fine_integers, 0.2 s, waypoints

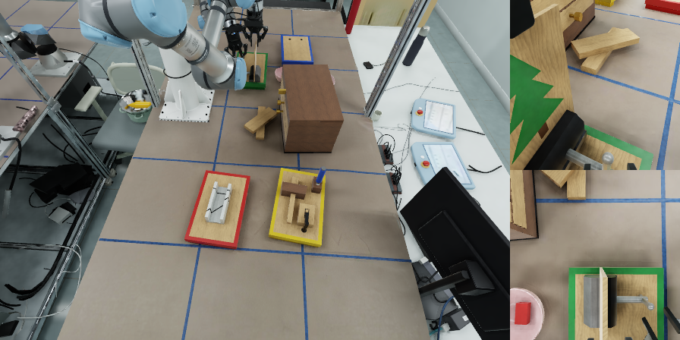R 352 212 250, 1 0 -100, -100 1 -1, 31. L 265 231 125, 29 -65 -70, -91 -41 0, 36. Camera 415 -1131 1006, -2 57 -82, 100 5 1
35182,21168,24972,-22024,22339,-109,3060,26516,23143,12522,21542,-13943,8938,3607

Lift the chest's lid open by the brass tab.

35393,21105,25170,-21996,22396,-57,3004,26579,23168,12415,21570,-14037,8983,3573
